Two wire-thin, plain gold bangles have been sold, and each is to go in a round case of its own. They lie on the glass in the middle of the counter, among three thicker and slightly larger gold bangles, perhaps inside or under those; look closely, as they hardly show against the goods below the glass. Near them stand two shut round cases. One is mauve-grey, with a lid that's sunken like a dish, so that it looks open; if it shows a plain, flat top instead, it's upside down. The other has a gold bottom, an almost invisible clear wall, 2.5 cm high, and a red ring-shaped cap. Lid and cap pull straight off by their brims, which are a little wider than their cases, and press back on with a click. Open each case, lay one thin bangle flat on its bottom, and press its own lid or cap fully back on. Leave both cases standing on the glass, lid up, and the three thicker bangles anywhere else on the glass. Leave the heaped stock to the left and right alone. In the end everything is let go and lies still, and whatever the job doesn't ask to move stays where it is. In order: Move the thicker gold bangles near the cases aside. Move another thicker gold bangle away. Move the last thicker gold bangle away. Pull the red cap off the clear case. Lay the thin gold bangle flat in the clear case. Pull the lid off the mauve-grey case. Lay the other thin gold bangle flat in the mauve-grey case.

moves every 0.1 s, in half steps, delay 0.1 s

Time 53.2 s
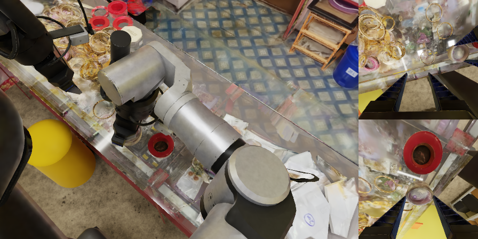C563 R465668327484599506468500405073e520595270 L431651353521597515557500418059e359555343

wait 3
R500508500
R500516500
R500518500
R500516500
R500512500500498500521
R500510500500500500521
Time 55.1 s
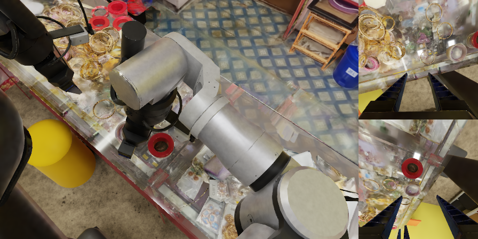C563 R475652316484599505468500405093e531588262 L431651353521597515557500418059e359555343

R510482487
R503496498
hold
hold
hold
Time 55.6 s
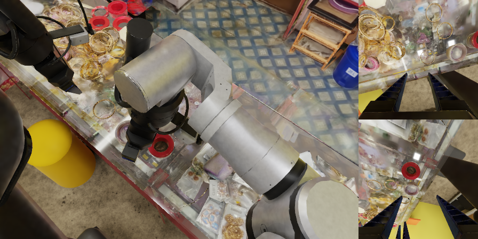C563 R477649314484599505469500405093e534586260 L431651353521597515557500418059e359555343

hold
hold
hold
hold
hold
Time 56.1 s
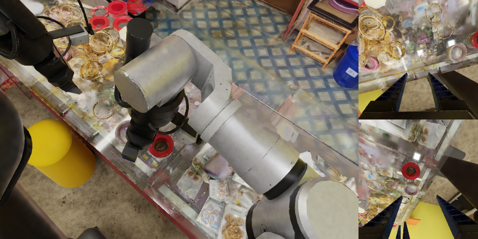C563 R477649314484599505469500405093e534586260 L431651353521597515557500418059e359555343

hold
hold
hold
hold
hold
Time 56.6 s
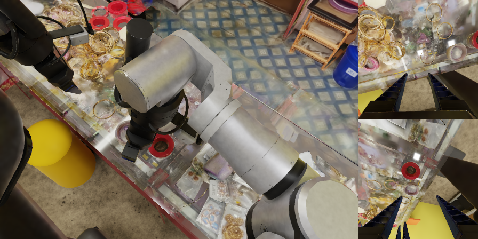C563 R477649314484599505469500405093e534586260 L431651353521597515557500418059e359555343

done
